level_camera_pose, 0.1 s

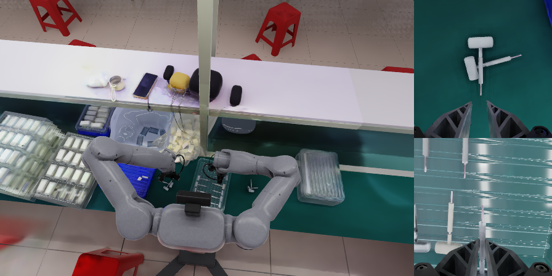R 98 1277 438, 1 100 1, 17 -1 99, 4. L -188 1255 431, 0 100 0, -81 0 58, 14. Camera 1334, 1 88 48, 100 -1 0
R525819359501600501517499599004 L453814358500600500419500558014

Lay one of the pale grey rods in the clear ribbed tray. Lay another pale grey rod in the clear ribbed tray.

R522821358500600500523500597000 L453814358500600500419500558013
